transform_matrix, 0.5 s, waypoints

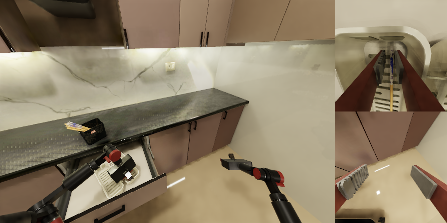R 605 -403 -131, 73 0 -69, 0 -100 1, 70. L 492 271 -163, 1 -19 -98, -75 65 -14, 15. Base. Camera 100 1 579, 86 3 -51, 2 -100 -2
right matrix: 0.687 0.002 0.727 0.605 0.006 -1.000 -0.003 -0.403 0.727 0.006 -0.687 -0.131; gripper: 0.070
left matrix: -0.660 -0.752 0.014 0.492 -0.739 0.645 -0.194 0.271 0.137 -0.138 -0.981 -0.163; gripper: 0.015
base: 0.000 0.000 0.000

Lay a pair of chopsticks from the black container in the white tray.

right matrix: 0.688 0.003 0.726 0.605 0.007 -1.000 -0.002 -0.403 0.726 0.007 -0.688 -0.131
left matrix: -0.609 -0.793 0.033 0.493 -0.784 0.595 -0.179 0.274 0.122 -0.135 -0.983 -0.109; gripper: 0.022
